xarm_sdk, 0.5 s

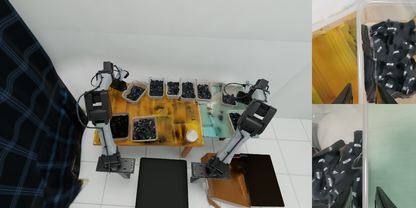R 452 -488 64, 46 4 -89, -19 -97 -13, 25. L 478 282 96, 38 -31 -87, -45 -88 12, 25. Camera -163 42 969, 52 2 -86, 6 -100 1
right.set_servo_cartesian([452.1, -488.2, 63.5, -171.4, -25.9, -14.7])
right.set_gripper_position(217)
left.set_servo_cartesian([478.1, 282.2, 96.0, 172.1, -28.4, -23.4])
left.set_gripper_position(220)

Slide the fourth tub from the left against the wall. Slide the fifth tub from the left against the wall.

right.set_servo_cartesian([468.8, -488.2, 44.9, -172.2, -27.3, -14.9])
right.set_gripper_position(228)
left.set_servo_cartesian([488.1, 275.0, 53.7, 172.6, -27.6, -22.2])
left.set_gripper_position(223)
